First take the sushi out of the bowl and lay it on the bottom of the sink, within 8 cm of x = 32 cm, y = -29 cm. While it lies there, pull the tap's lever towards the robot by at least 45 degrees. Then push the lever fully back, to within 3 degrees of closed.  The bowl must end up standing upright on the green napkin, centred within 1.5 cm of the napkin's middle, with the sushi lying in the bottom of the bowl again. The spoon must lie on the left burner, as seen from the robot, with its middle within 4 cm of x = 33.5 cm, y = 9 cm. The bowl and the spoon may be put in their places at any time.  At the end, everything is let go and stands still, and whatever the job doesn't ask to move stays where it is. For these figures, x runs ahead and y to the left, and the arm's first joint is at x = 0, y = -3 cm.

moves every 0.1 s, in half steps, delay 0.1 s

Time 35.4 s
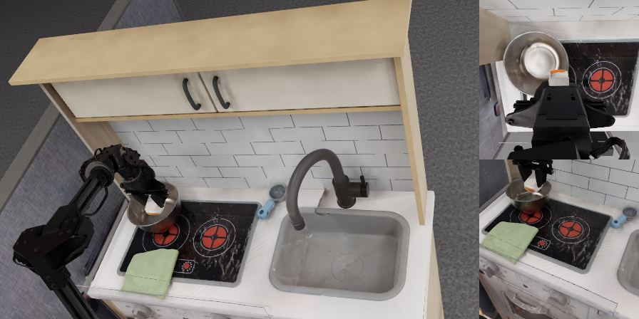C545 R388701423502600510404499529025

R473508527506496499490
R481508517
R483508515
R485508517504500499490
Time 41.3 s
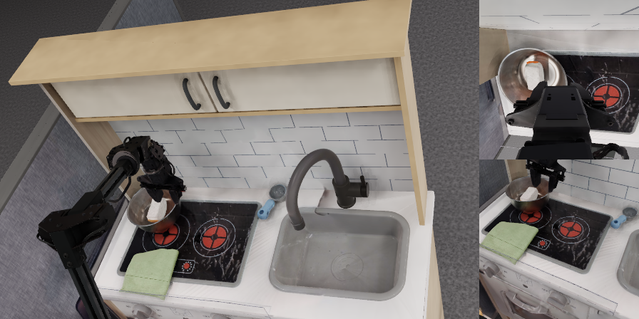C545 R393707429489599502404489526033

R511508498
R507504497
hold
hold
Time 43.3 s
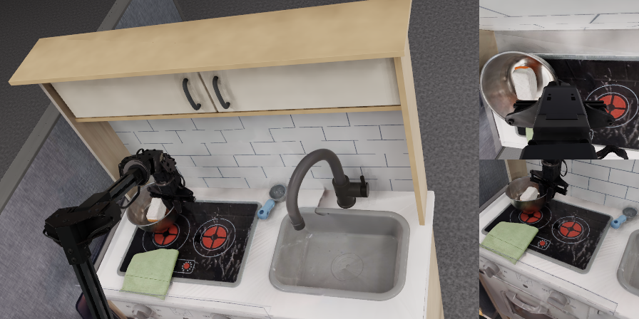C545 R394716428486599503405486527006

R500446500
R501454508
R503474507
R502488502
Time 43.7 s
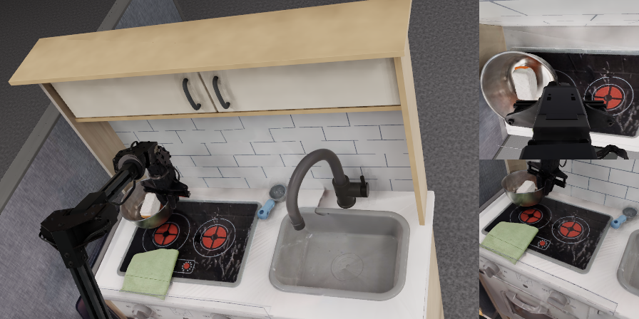C545 R393710428485599502405485526006

R502490502
R502488502
R502490502
R502490502
R502494502
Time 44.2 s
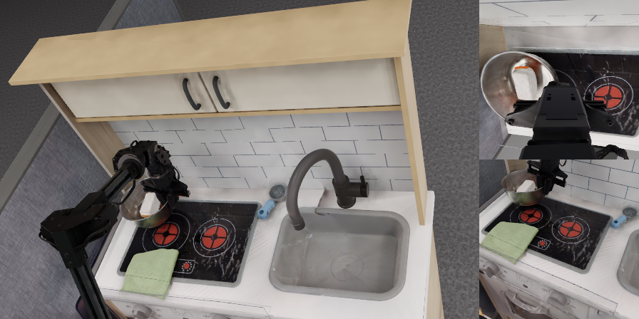C545 R393709428485599502405485526006

R500496500
hold
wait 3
R499500484
R496500467
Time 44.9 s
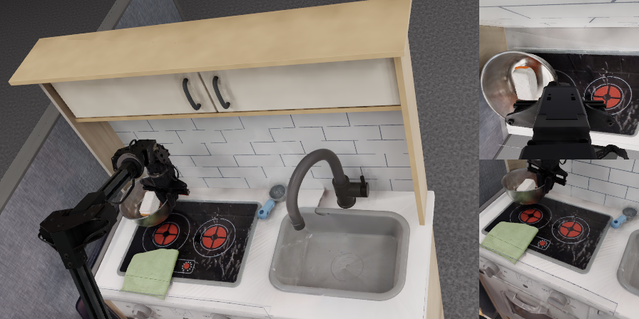C545 R393708428486599502405486526006

R492498446502500502495
R492500433
R494498456
R492496458503500505495
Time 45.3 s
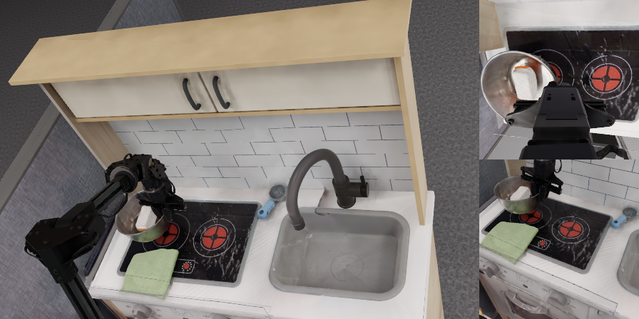C545 R392708417486599501405486527006

R491500439503500507495
R492498454
R496498458
R492500444503502505495
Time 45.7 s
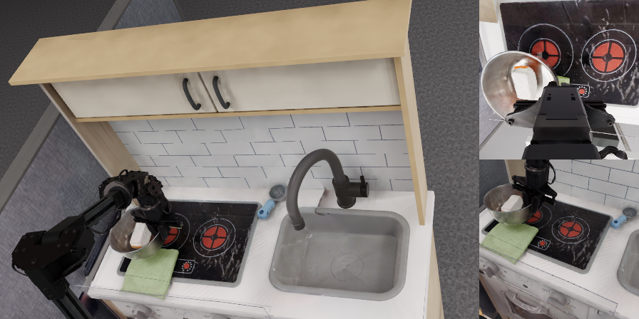C545 R391708408485599502405485526006

R492500454
R495500462
R493502460
R494502458503500505495
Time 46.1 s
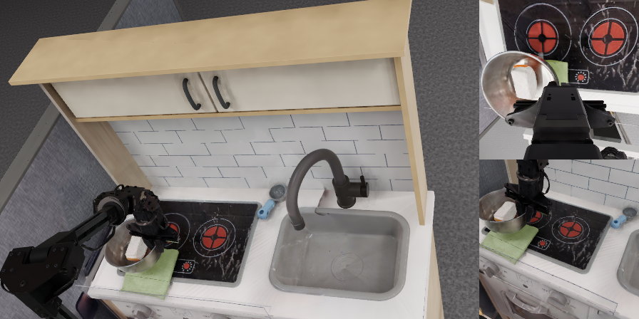C545 R390708398484599503405483526006

R495502475
R498512489
R498520498
R499524496
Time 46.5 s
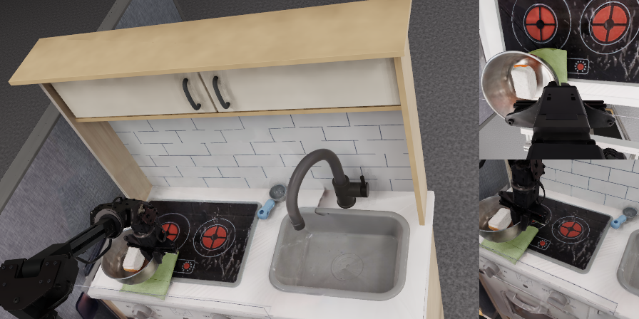C545 R389708394483598505405482525006

R499522496
R497518493
R499518496
R498518498
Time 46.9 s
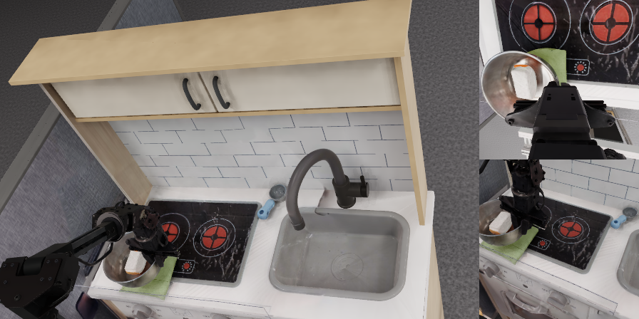C545 R389711394483598506405482525006

R498520498
R498516498
R498510498
R498508498
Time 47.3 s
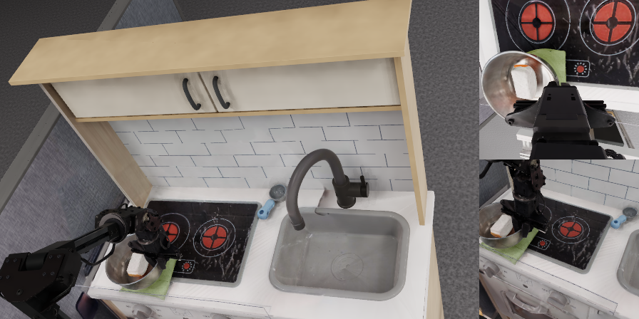C545 R389713394482598506405482525006

R498508500500502502525
R498508498500502502525
R500504498500502502517
hold
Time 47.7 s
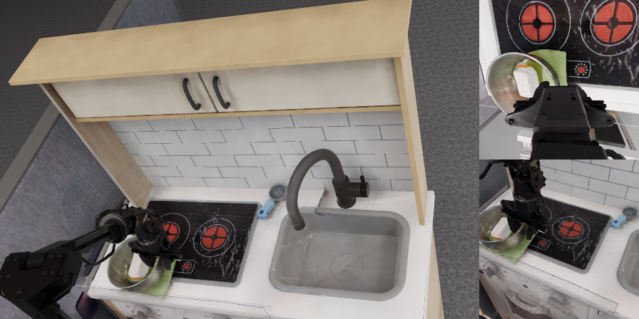C545 R389713394482598506405481525028

hold
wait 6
R502482498498502498500
R507464497498506498500
R527446509497512493500
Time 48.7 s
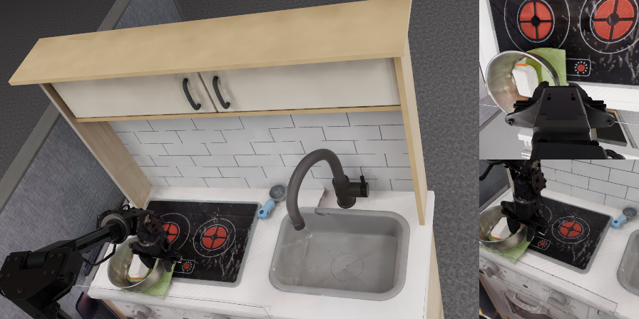C545 R389713393481598504406480528029

R549434521498514489500
R562456538502514490500
R568484541499514492500
R568496541497514493500
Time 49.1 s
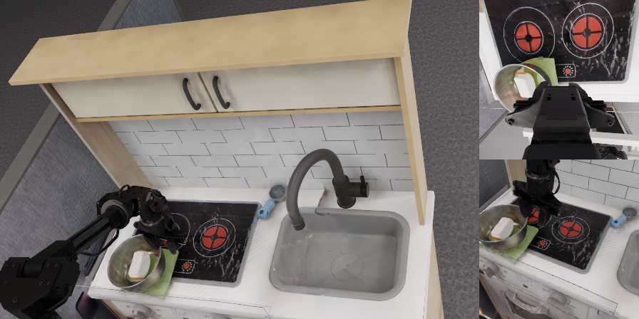C545 R397704398485599506408484536029

R568506537495514493505
R569506535495514493505
R568506537495512493500
R571508536495514493500
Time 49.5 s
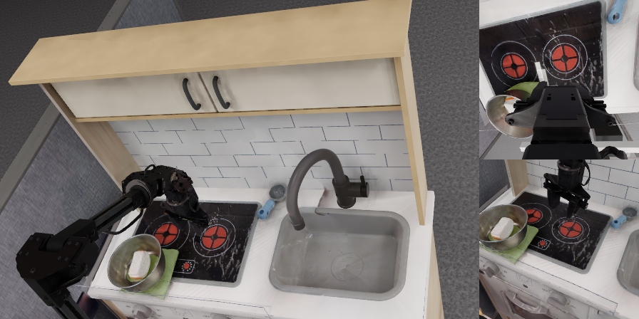C545 R410704406489599505411488544033

R571510536495514493500
R569512533493514493500
R569510533493512493500
R568510531495512493500
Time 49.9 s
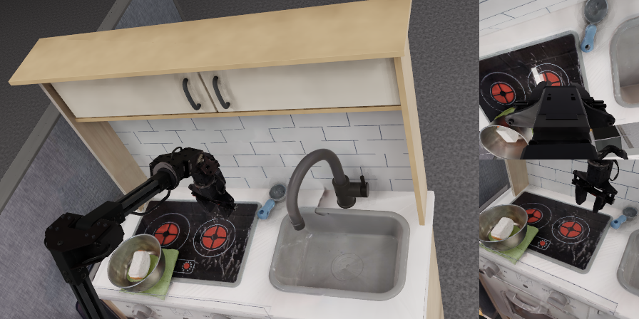C545 R423706414494600504415493552033

R568510531495514493500
R543506518495508495500
R536514515497506495505
R536516517497508495505
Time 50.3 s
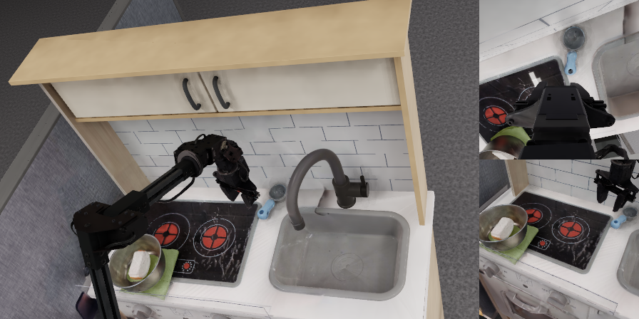C545 R433708420497600503418496557034

R536516515497508495500
R531514510495506495500
R525510507495506495500
R516512503
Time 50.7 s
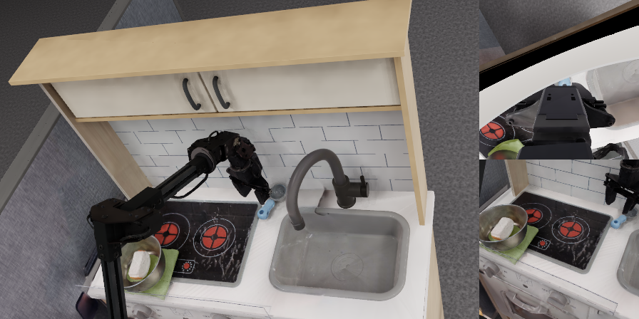C545 R439712423499600502421498561038

R510512500
R510510502
R510510502
R510510502
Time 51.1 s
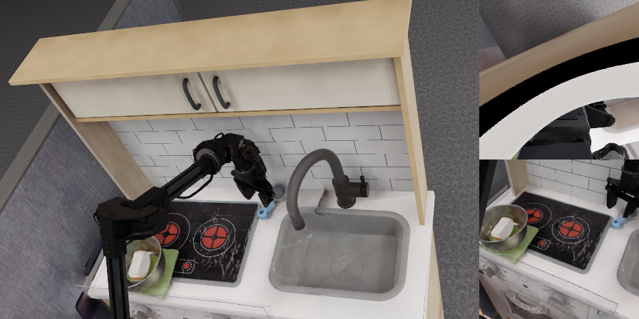C545 R439715423498600500421498562038

R510510502
R508502501
R508498501
R508496501
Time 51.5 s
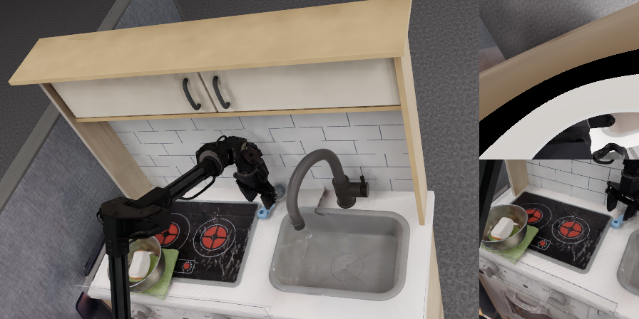C545 R440717423498600500421499562038

R508496501
R508496501
R508496501
R504496501
hold
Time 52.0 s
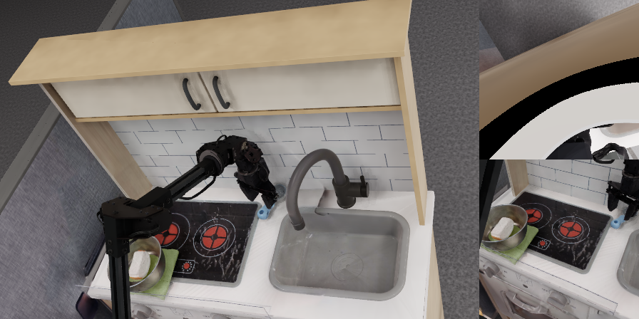C545 R440717423499600500421499562038

hold
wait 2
R502512498
R507524497
R505534495
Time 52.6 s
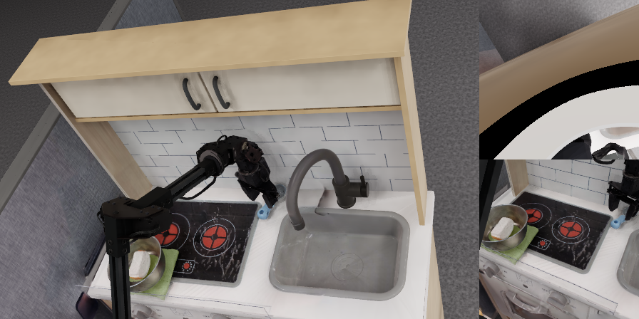C545 R441717423500600501421500562038

R501536496
R501522496500498502462
R499512496498498502462
R497504495498500502478
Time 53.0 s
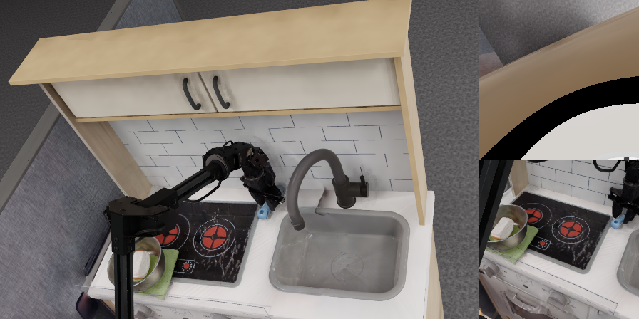C545 R443721424501600502422500562020

R497504495498500502484
R497506495498500502484
R497506495499498504484
R497492495
R496480491
R490462486
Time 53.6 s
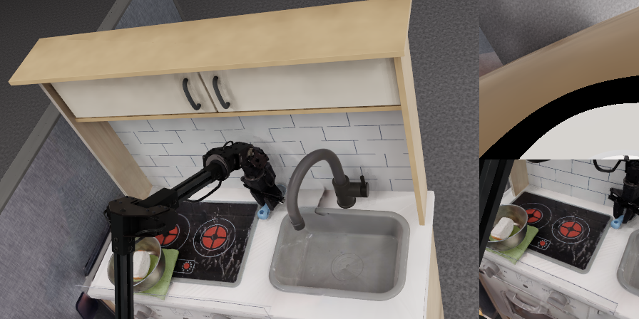C545 R443721424501600501422500562017

R488448479
R488446488
R489456492
R493476495
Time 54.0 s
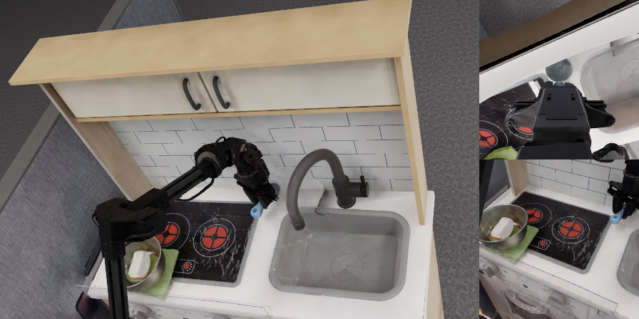C545 R441714420500600500422500562017

R496488497
R496494499
R496494499
R496494499
R496494499
hold
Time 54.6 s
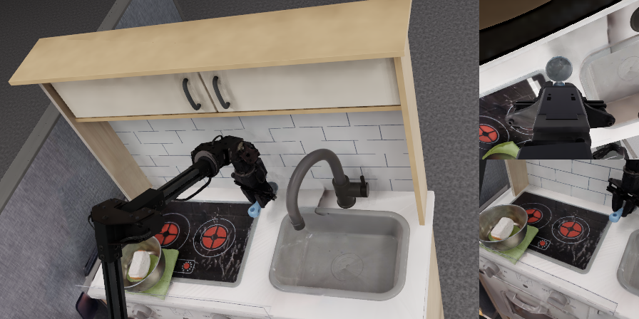C545 R440713420500600500422500562017

hold
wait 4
R482498501
R463496503
R445496502
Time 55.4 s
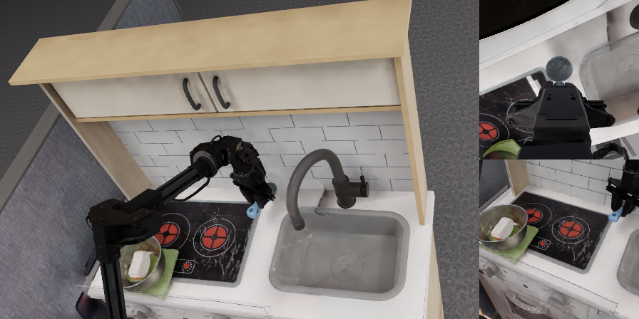C545 R439712419499600499422500562017

R425494508
R425494510
R425492510
R423492510
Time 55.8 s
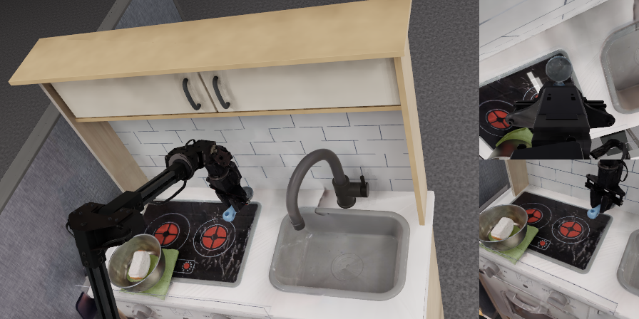C545 R426711419499600499422500563017

R423494510
R421496510
R421498508
R421498508
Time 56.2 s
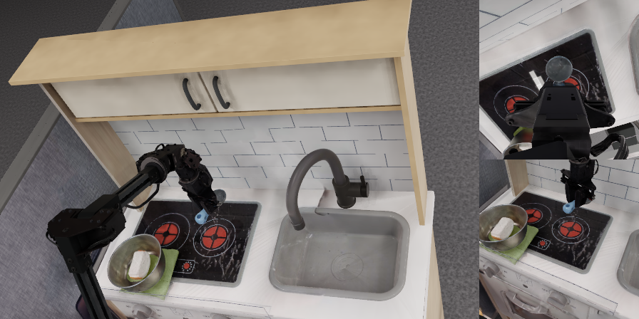C545 R412710420499600499422500563017

R421502508
R419508507
R420508505
R424514506
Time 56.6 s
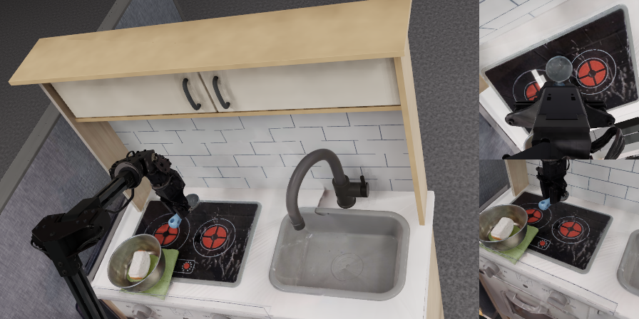C545 R397710421499600499422500563017

R432520506
R444520504
R463516503
R482524501
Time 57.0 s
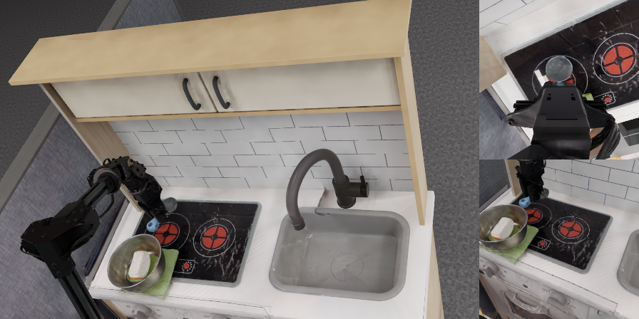C545 R385711422499600501421498562017

R493532503
R498532500
R496528499
R496520499
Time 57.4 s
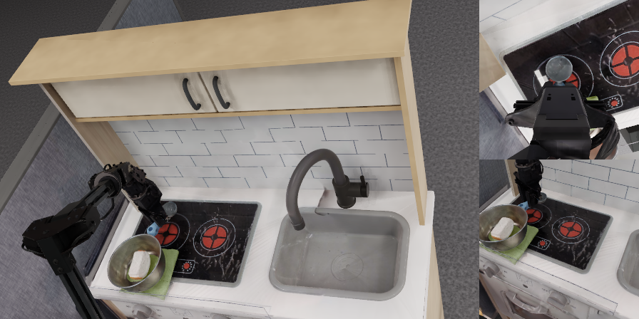C545 R384716422499600502421498561017

R496518501
R498520502
R496522501
R496522499
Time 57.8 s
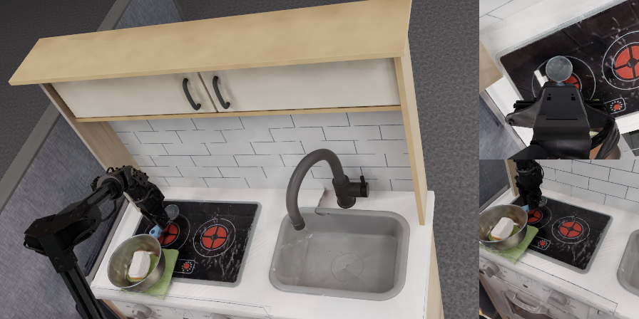C545 R384718423499600502421498561017

R496516499
R496510499
R496508501500502500520
R496506501500502500520
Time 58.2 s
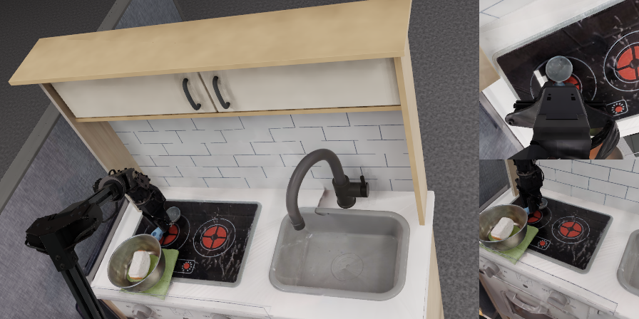C545 R384720422499600501421499562019

R496508499500502500515
R498506502
R498504500
R498504500
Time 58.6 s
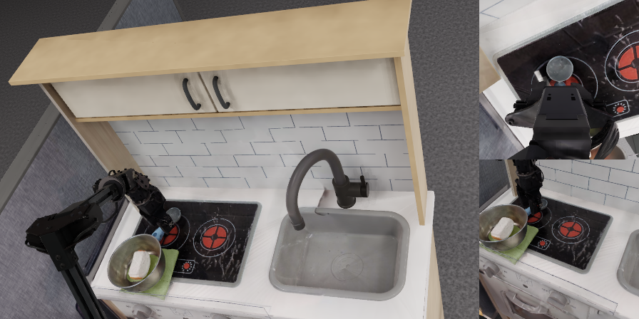C545 R384720423499600502422498562035

hold
hold
hold
hold
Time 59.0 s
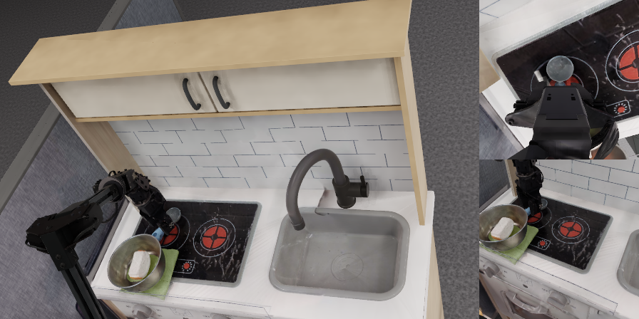C545 R384721422499600502422498562035

hold
R498478500
R500456500
R511422498500500500508
R521392498502500498508
R556398492506500499510
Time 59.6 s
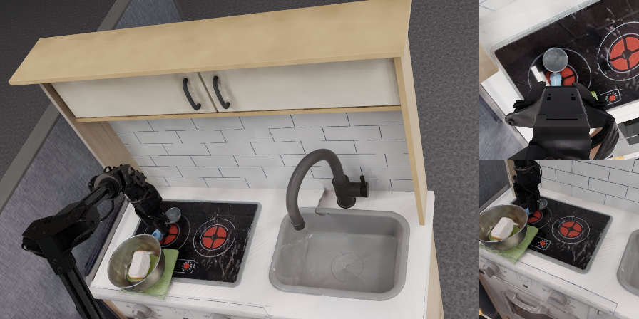C545 R384714420499600497422501562040

R585416479506500501506
R577450482502504498505
R547474490502506498500
R521484494
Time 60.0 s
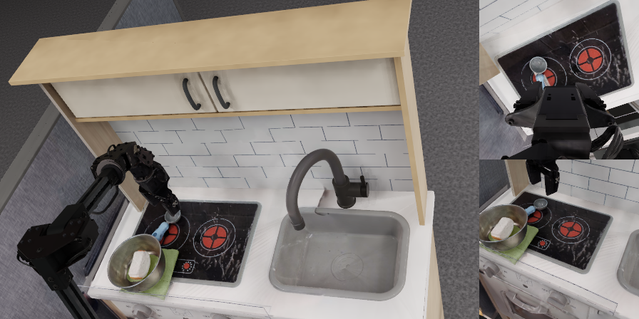C545 R396700418499600501423499563049

R518486493
R520486493
R521486494
R518488493
